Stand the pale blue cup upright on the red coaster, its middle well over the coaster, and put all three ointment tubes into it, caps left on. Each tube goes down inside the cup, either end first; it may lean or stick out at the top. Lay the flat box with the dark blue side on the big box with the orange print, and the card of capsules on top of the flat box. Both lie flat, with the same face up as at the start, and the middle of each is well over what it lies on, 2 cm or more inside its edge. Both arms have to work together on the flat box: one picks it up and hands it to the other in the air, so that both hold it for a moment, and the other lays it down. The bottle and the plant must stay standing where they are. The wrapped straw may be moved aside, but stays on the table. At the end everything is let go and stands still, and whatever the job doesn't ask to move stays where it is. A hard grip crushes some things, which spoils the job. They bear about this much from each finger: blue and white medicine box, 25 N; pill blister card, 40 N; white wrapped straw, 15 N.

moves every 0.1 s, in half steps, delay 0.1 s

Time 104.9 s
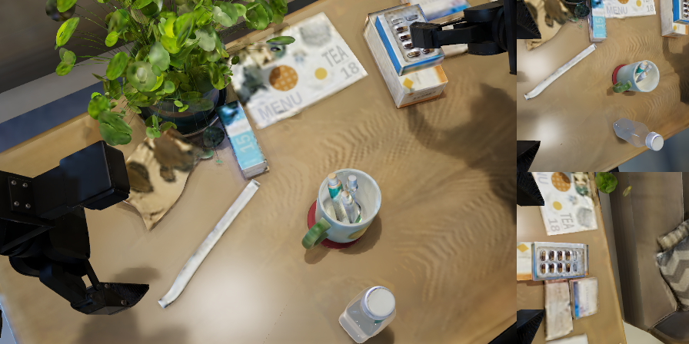C568 R564671377482577561596500529108e639583297 L467663295549586513526501403108e415613205

hold
hold
hold
hold
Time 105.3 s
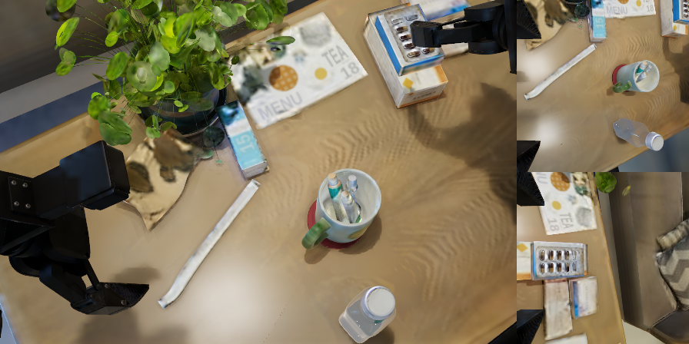C568 R564670377482577562596500529108e639583297 L467663295549586514526501403108e415613205

hold
hold
hold
hold
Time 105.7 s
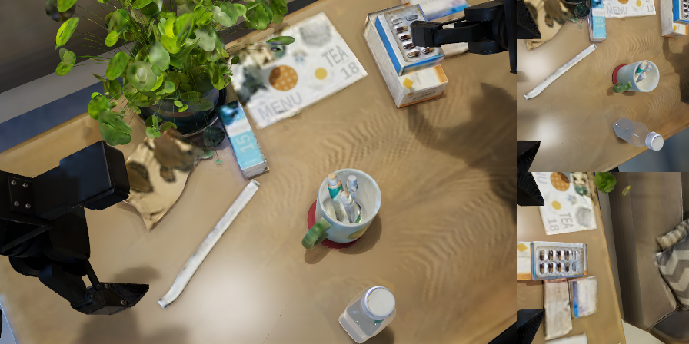C568 R564670377482577562596500529108e640583297 L467663295549586514526501403108e415613205

hold
hold
hold
hold
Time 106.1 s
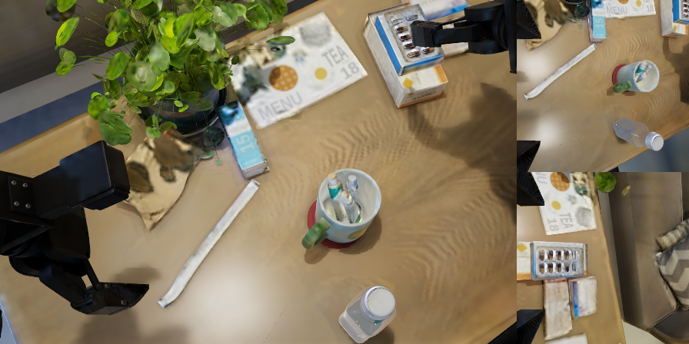C568 R564670377482576562596500529108e640583297 L467663295549586514526501403108e415613205

done
